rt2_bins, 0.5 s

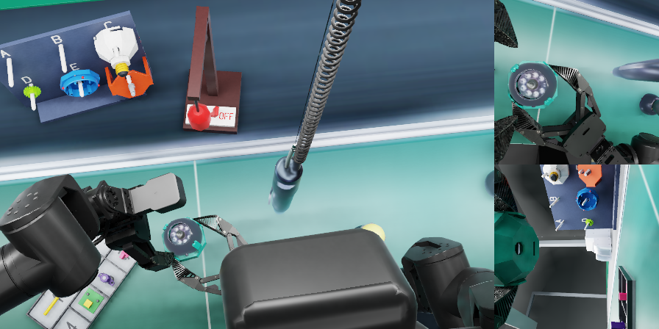R 259 164 159, 60 80 8, -80 60 0, 78. L 255 174 215, -1 -36 -93, -99 -15 6, 82. Camera 69 50 1217, 29 -3 -96, -11 -99 0

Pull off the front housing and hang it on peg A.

0 128 128 128 128 128 128 79 125 114 94 126 128 126 43
